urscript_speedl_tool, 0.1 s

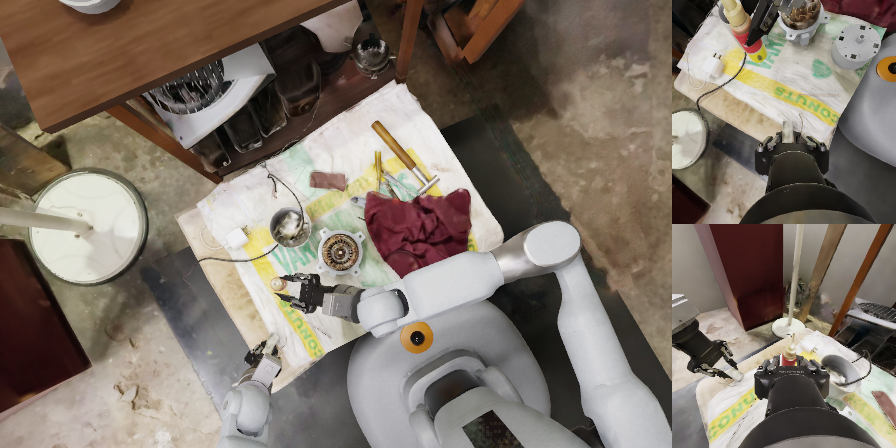R -141 1109 -96, -79 60 12, 14 -1 99, 36. L -179 1219 -263, 1 97 24, 85 11 -51, 26. Camera 1244, 0 100 5, 100 0 0

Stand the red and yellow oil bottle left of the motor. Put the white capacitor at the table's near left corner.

speedl(in_tool([-0.132, 0.008, 0.102, 0.00, 0.03, -0.01]), a=5) # right
rq_move(255) # right
speedl(in_tool([-0.003, 0.003, -0.003, 0.00, 0.00, 0.00]), a=5) # left
rq_move(142) # left
